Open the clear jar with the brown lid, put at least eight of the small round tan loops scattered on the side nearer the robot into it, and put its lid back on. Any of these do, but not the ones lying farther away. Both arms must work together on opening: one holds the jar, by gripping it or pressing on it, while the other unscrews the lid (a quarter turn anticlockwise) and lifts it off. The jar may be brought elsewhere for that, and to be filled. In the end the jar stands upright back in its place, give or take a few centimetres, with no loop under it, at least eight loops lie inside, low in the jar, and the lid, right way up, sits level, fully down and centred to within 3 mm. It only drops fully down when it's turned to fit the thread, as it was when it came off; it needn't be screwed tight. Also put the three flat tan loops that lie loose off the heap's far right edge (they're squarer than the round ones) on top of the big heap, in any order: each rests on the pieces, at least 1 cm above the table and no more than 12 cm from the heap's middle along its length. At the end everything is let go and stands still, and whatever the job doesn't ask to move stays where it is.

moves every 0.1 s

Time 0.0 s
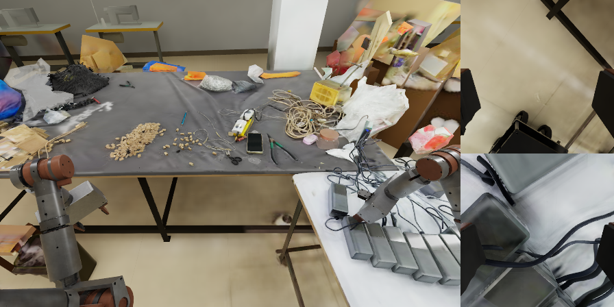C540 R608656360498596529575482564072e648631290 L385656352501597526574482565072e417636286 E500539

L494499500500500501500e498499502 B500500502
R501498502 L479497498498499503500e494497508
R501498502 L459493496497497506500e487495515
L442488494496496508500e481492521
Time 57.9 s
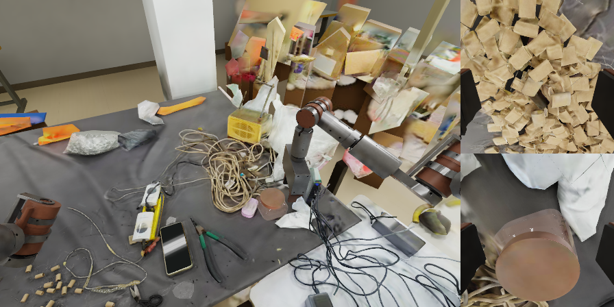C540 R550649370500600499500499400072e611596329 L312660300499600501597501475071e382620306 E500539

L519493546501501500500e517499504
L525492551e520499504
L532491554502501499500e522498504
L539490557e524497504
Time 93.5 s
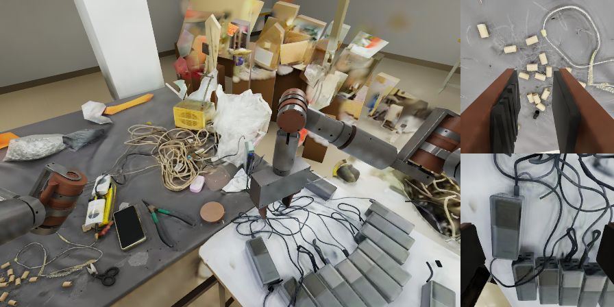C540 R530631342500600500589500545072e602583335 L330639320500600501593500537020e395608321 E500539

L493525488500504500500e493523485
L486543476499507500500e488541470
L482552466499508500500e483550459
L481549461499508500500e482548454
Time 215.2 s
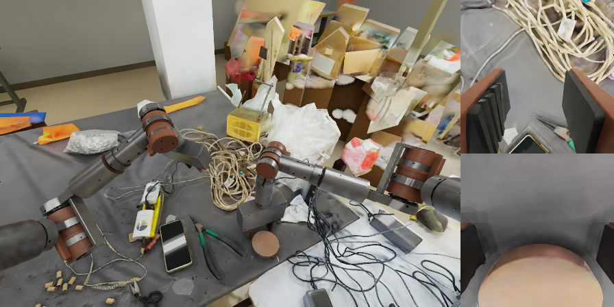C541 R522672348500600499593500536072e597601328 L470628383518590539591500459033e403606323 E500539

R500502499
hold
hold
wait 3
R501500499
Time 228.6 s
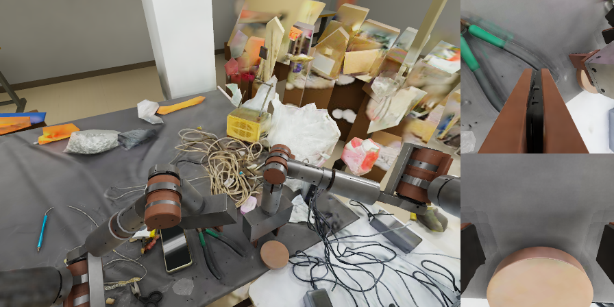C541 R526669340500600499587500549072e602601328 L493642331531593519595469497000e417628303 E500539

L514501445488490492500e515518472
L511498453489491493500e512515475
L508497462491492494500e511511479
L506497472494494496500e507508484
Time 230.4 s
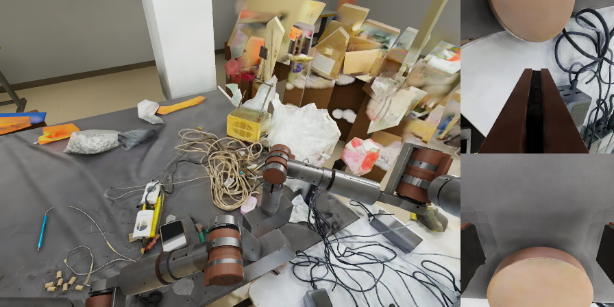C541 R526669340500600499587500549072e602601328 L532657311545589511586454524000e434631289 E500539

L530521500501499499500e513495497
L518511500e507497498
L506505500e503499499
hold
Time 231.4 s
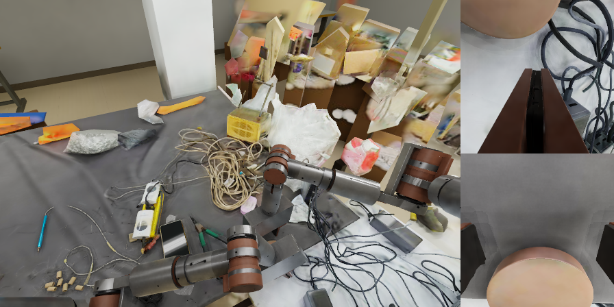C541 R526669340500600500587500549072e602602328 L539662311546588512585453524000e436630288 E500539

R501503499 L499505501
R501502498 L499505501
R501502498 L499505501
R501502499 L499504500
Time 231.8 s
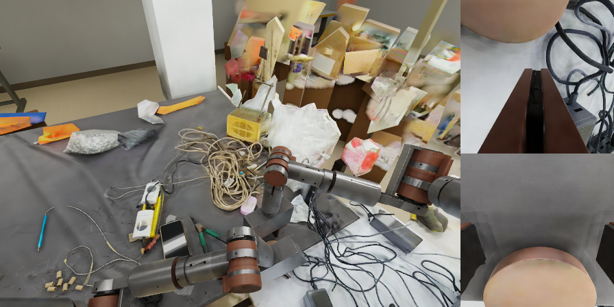C541 R526670340500600500587500549072e603602328 L538664312546588512585453524000e435631288 E500539

L499504500
R500501499 L500504501
R500502499 L500504501
L499503500
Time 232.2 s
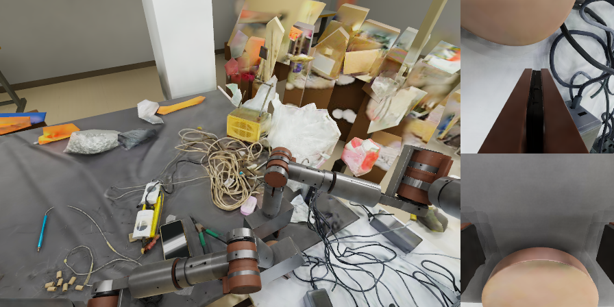C541 R526670339500600500587500549072e603602328 L538666312546588512585453524000e435631288 E500539

R501501499 L499502500
L500502500
R500501500 L500502500e501503494
R500501500 L499503500e501503494
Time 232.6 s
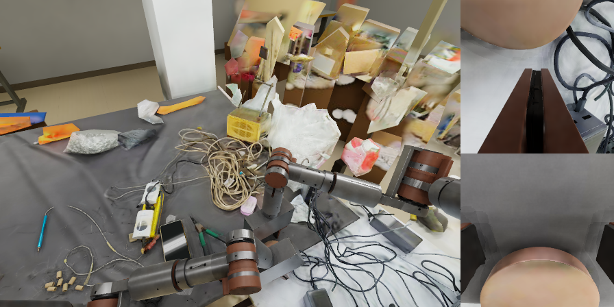C541 R527671339500600500587500549072e603603328 L538667312546588512585453524000e435632287 E500539

R500501499 L500503500
R501502499 L500502501
L499502500
R500501499 L499503500
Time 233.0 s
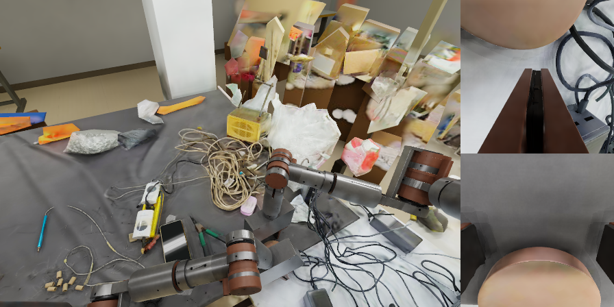C541 R527671339500600500587500549072e603603328 L538667312546588512585453524000e435632286 E500539

R500501499 L500502500
L500502500
R500501500 L500502501
hold
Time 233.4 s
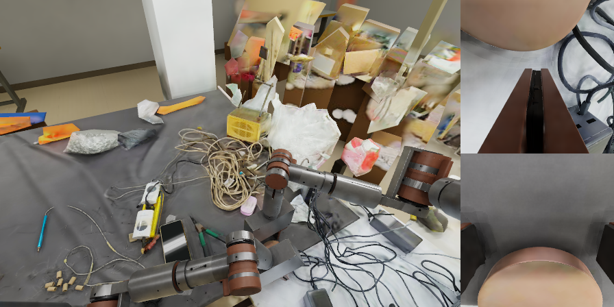C541 R527671339500600500587500549072e603603327 L538668312546588512585453524000e435632286 E500539

hold
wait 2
R501500499 L499501501
R501500498
R501501498 L499500502
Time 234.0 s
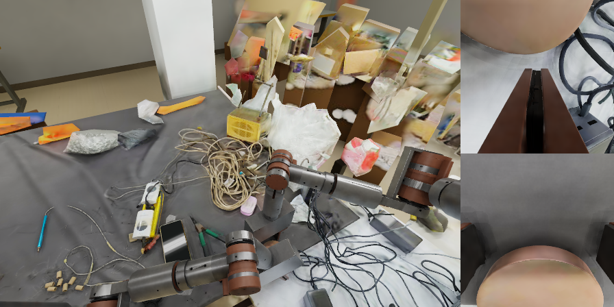C541 R527672338500600500587500549072e604603327 L538669312546588512585453524000e434632286 E500539

L499500502
R501500499 L499501502
R501499498 L499501502
R501500498 L499501502
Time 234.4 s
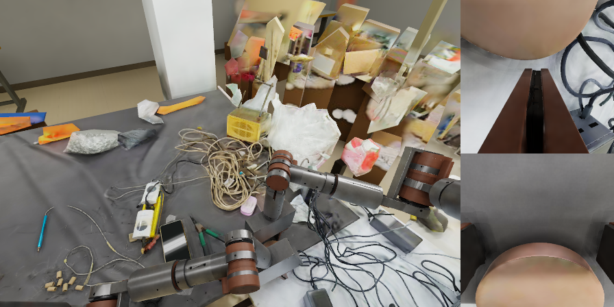C541 R527672338500600500587500549072e604603327 L537669313546588512585453524000e434633286 E500539

R501500499 L499501502
R501500498
R501500498
R501500498
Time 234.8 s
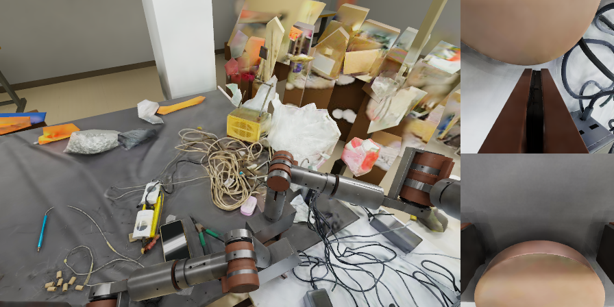C541 R528672337500600500587500549072e604604327 L537669314546588512585453524000e434633287 E500539

hold
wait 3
L500500501
L500500501
R500500500500500500489
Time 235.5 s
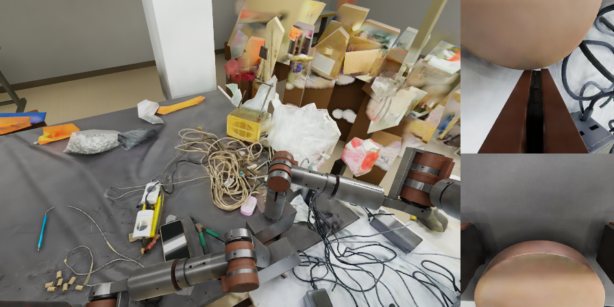C541 R528672337500600500587500549071e605604327 L537669314546588512585453524000e434633287 E500539

R500500500500500500489
R500500500500500500493
R500500500500500500494
R500500500500500500494
R500500500500500500494
R500500500500500500504
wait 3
R500497502 L499497498
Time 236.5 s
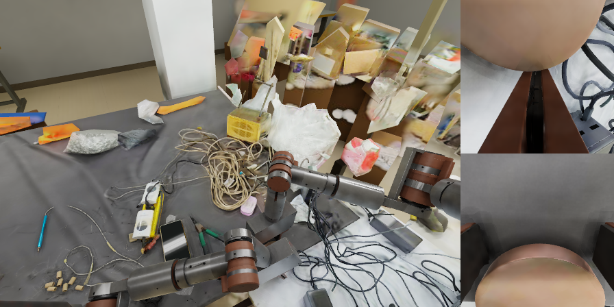C541 R528672337500600500587500549068e605603327 L537669314546588511585453524000e434633287 E500539

R499495504 L498495496
R498495504 L496492497
R497497504 L494489498
R497497504 L494488498
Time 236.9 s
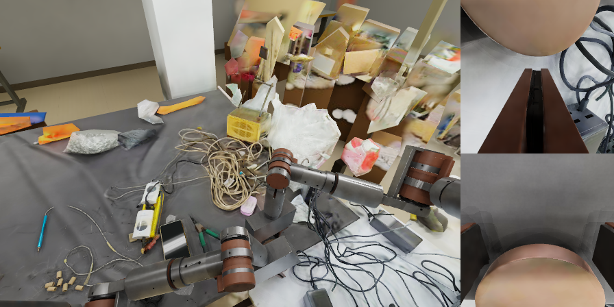C541 R528670339500600500587500549068e604603328 L535665313546588512585453524000e433633287 E500539

R498497504 L494488498
R498498504 L494489498
R498498503 L492490498
R498498503 L490491498
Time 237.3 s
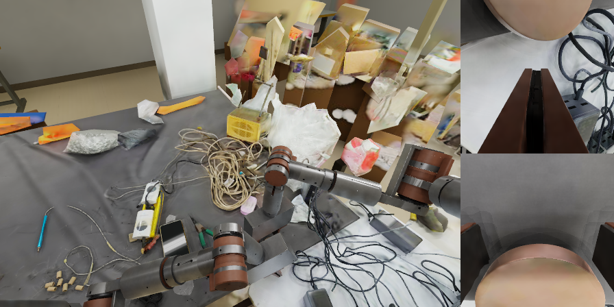C541 R527670340500600500587500549068e603602328 L531661312546588512585453524000e432633288 E500539

R498499503 L490491499
R499499503 L490491499
R499498503 L490491499
R498498503 L490492498
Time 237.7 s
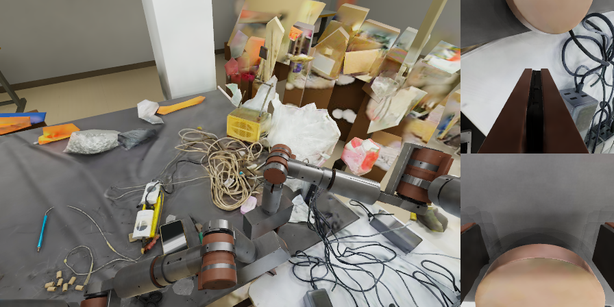C541 R526669341500600500587500549067e602601328 L527657311546588512585453523000e430634288 E500539

R498499503 L490492498
R498499503 L492492499
R499499503 L491492499
R499498502 L489493499
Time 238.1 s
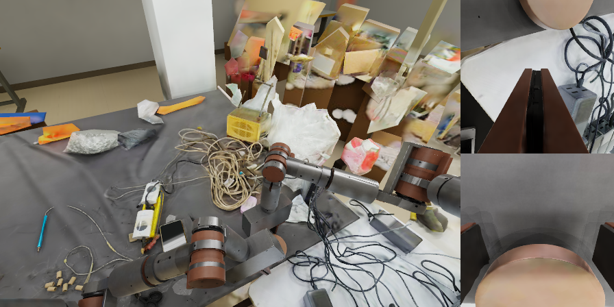C541 R526669342500600500587500549067e601601329 L523653310546588512585453523000e428634289 E500539

R499498502 L489493499
R498499503 L489493499
R498499503 L489493499
R499498502 L489493499
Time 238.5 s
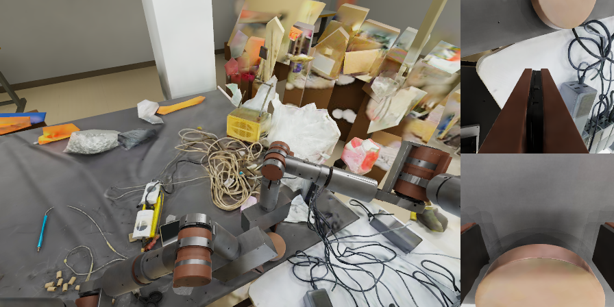C541 R525668343500600500587500549067e601600329 L518650310546588512585453523000e426635289 E500539

R499498502 L489493499
R498499503 L489493499
L494496499
L495497499
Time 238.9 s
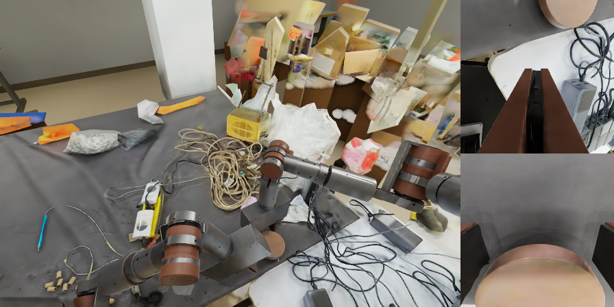C541 R525668344500600500587500549067e600600329 L514648310546588512585453523000e424635290 E500539

R500499501 L492496499
L492496500
R499499501 L493496500
L493496499
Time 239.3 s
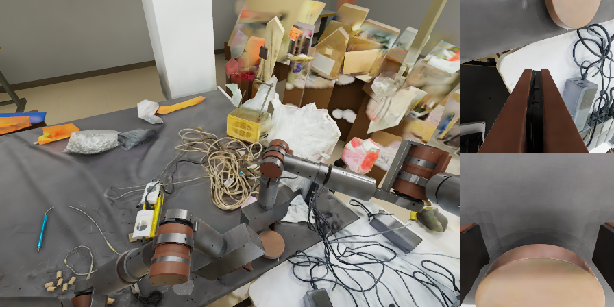C541 R524668344500600500587500549067e600600329 L511646309546588512585453523000e423635290 E500539

L494497499
L495497499
R500499501 L495497499
L496498500
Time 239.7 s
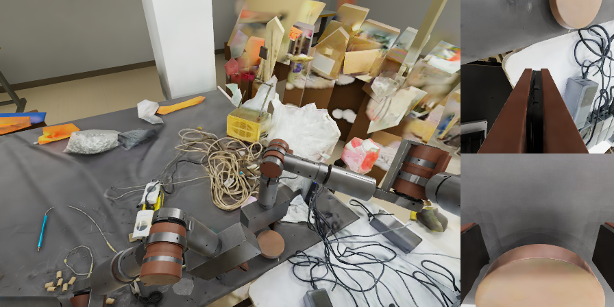C541 R524667345500600500587500549067e600600329 L508645309546588512585453523000e422636290 E500539

L496498500
L497498499
R500500501 L497498499
L497498500
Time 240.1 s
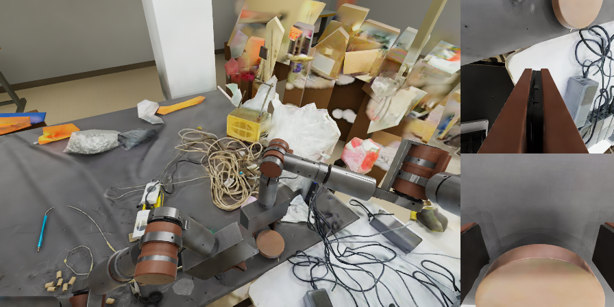C541 R524667345500600500587500549067e600600329 L507644309546588512585453523000e422636290 E500539

R499499500 L498499500
L498499500
L498499500
L498499500
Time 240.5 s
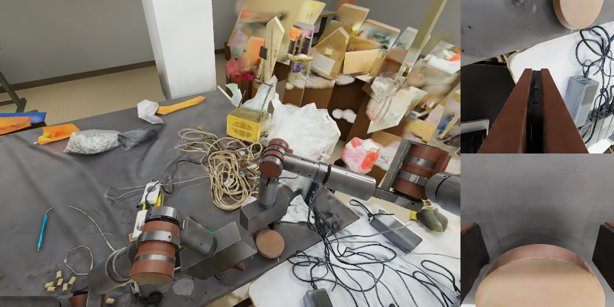C541 R524667345500600500587500549067e599599329 L506643309546588512585453523000e421636291 E500539

R500500501 L498499499
L498499499
L498499500
L498499500
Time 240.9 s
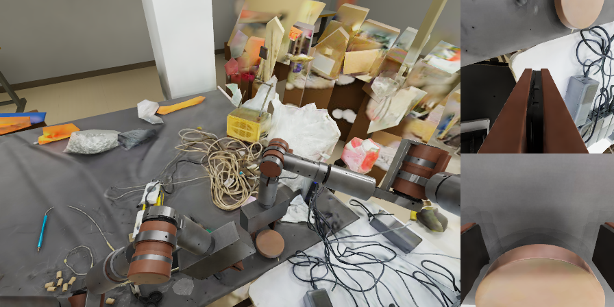C541 R524667345500600500587500549067e599599329 L505643309546588512585453523000e421636291 E500539

L498499500
L498499500
R500499500 L498499499
R500499500 L498499499
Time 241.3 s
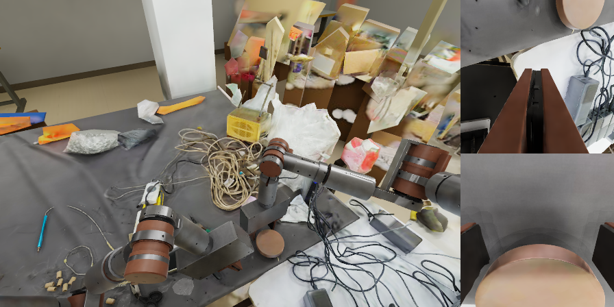C541 R524667345500600500587500549067e599599329 L504642308546588512585453523000e421636291 E500539

hold
hold
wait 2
R500494500
R500488500
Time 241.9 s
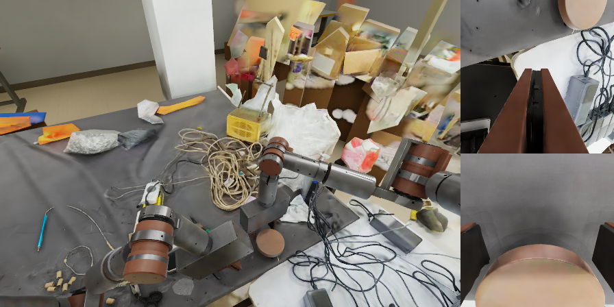C541 R524665345500600500587500549067e599599329 L504642308546588512585453523000e420636291 E500539

R499486501
R499490501
R500490501
R500488501
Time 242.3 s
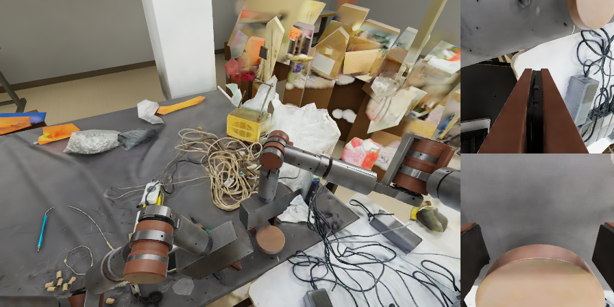C541 R524660345500600500587500549067e599596331 L504642308546588512585453523000e420636291 E500539

R500487501
R499486501
R499486502
R500490501
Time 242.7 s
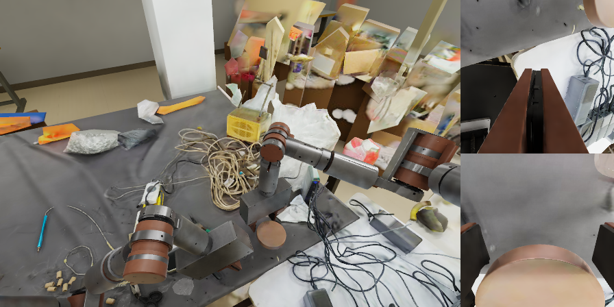C541 R524655346500600500587500549067e598593332 L504642308546588512585453523000e420636291 E500539

R499490502
R498487502
R498486503
R498486504
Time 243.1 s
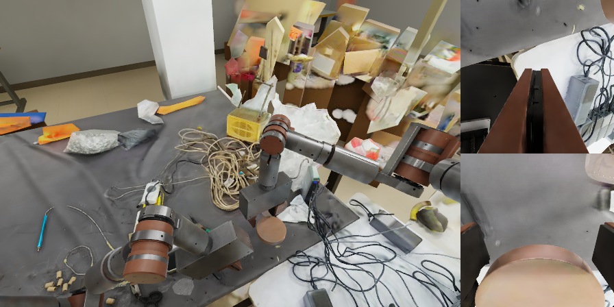C541 R523649347500600500587500549067e598591333 L504642308546588512585453523000e420636291 E500539

R499490502
R499496501
hold
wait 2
R503500510501507500500e502499501
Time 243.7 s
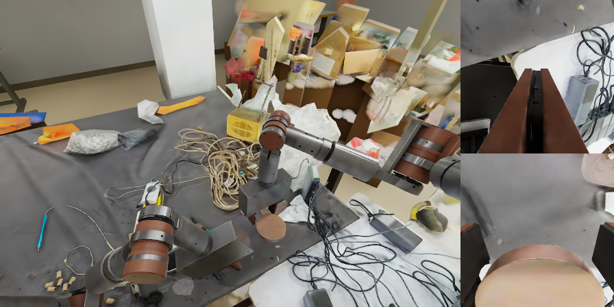C541 R523648347500600500587500549067e597590333 L504642308546588512585453523000e420636291 E500539

R511500536501523500500e504496502
R522502562502540501500e507493503
R536504575502551501500e509491504
R546505573502551500500e509490504
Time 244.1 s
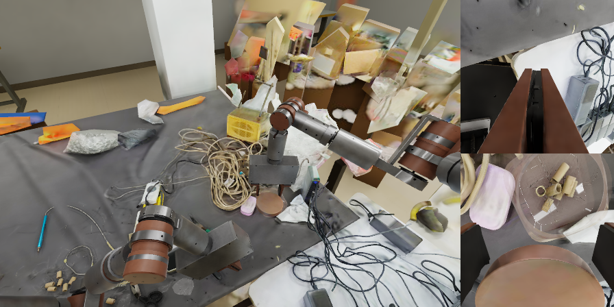C541 R534649375500600503599500486067e600587334 L504642308546588512585453523000e420636291 E500539

R546505557501543499500e507491503
R531503533500527500500e504494502
R511501511500510500500e503498501
R502500502
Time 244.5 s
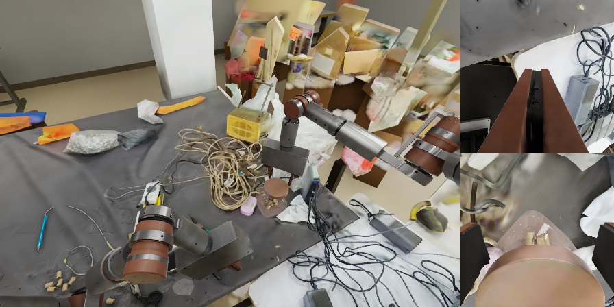C541 R544650387502600503588500453067e602584335 L504642308546588512585453523000e420636291 E500539

hold
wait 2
R499502499
R499503499
R499503499
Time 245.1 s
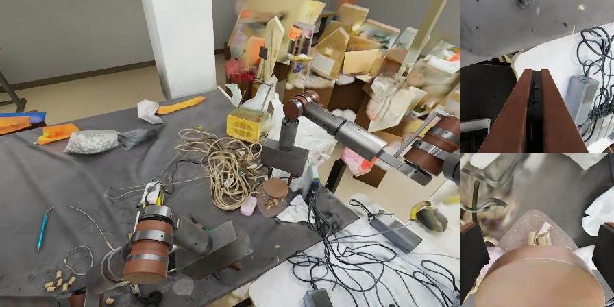C541 R544650387502600503588500453067e601584335 L504642308546588512585453523000e420636291 E500539

R499502499
R498502500
R498502500
R499502499
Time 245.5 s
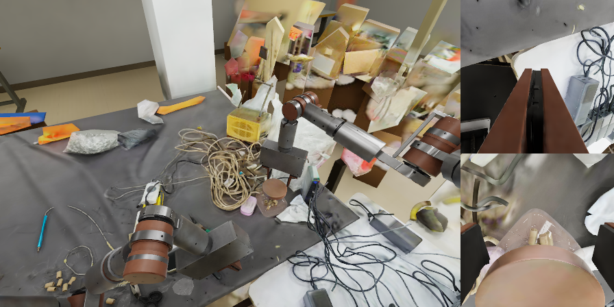C541 R543651387502600503588500453067e601585335 L504642308546588512585453523000e420636291 E500539

R499502499
R499502500
R499502500
R499503499
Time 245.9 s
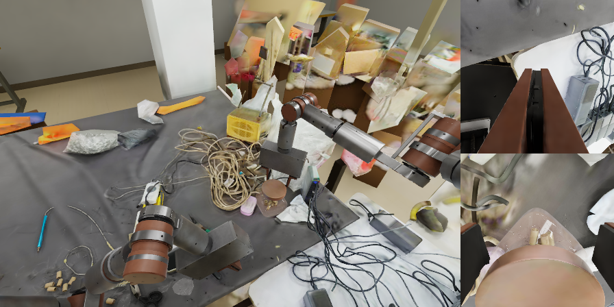C541 R543652387502600503588500453067e600585335 L504642308546588512585453523000e420636291 E500539

R499503499
R499502499
R499502499
hold
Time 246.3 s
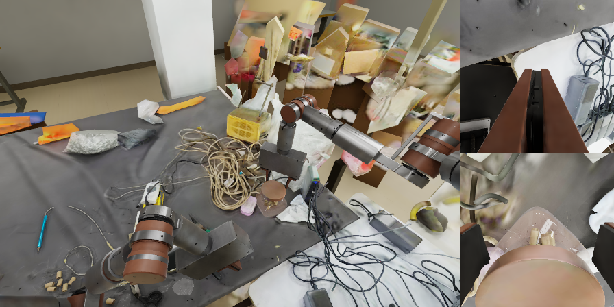C541 R542653387502600503588500453067e600586335 L504642308546588512585453523000e420636291 E500539

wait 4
R500501500
R499502500
R499502500
R500502500
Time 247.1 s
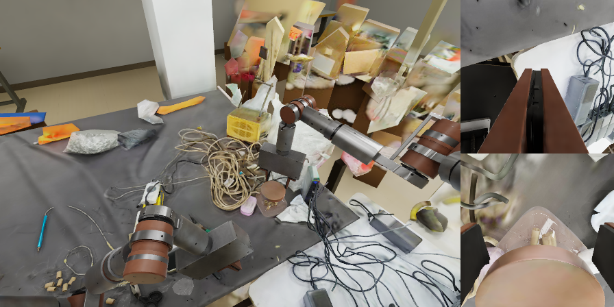C541 R542653387502600503588500453067e600586335 L504642308546588512585453523000e420636291 E500539

R500503499
R499503499
R499502500
R499502500
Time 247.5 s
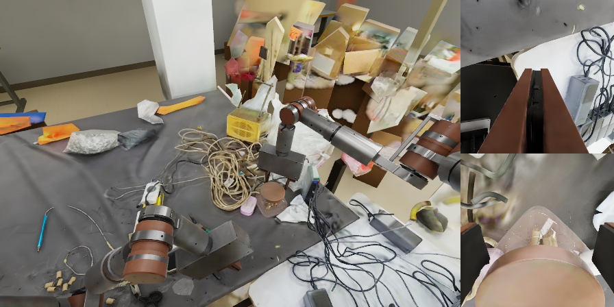C541 R542654386502600503588500453067e600586334 L504642308546588512585453523000e420636291 E500539

hold
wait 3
R500501500
R501502500
R500502499
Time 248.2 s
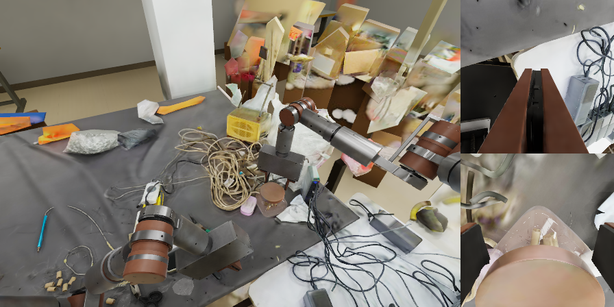C541 R541655386502600503588500453067e600587334 L504642308546588512585453523000e420636291 E500539

R500503500
R501503500
R501502500
R500502500
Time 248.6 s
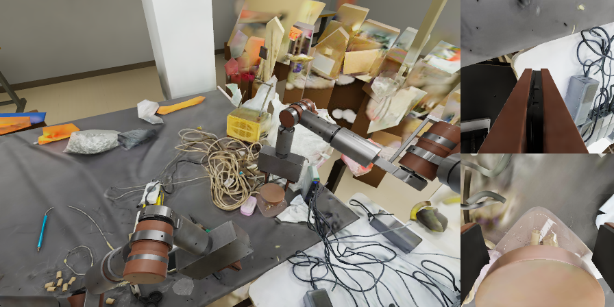C541 R542656386502600503588500453067e600587334 L504642308546588512585453523000e420636291 E500539

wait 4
R500502500
R500502500
R501502499
R501503500
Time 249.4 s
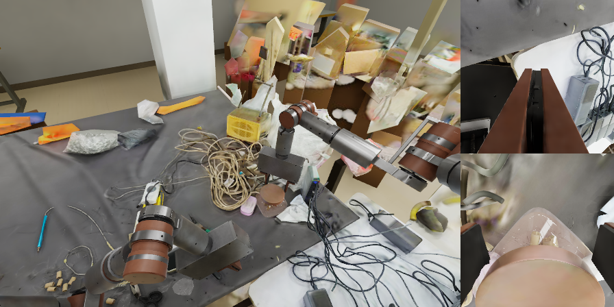C541 R542657386502600503588500453067e600588334 L504642308546588512585453523000e420636291 E500539

R500503500
hold
hold
hold
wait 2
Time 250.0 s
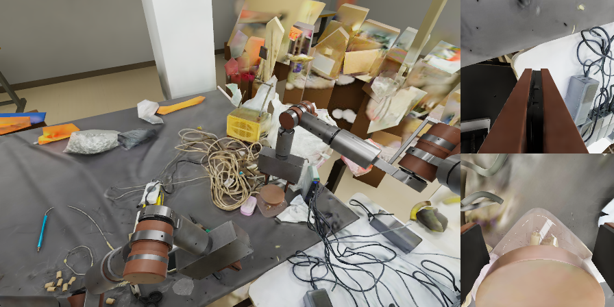C541 R542658386502600503588500453067e600588334 L504642308546588512585453523000e420636291 E500539

R500500500500500500514
R500500500500500500506
hold
hold
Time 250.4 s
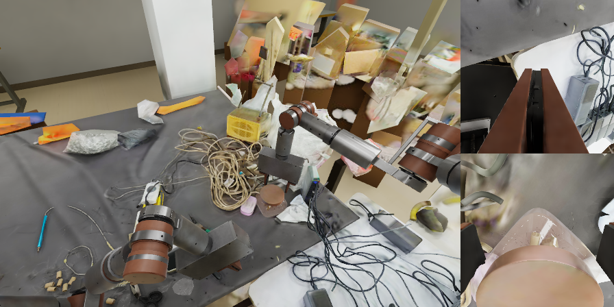C541 R542658386502600503588500453072e600588334 L504642308546588512585453523000e420636291 E500539

hold
hold
R503499505498500501500
R505498509496500502500
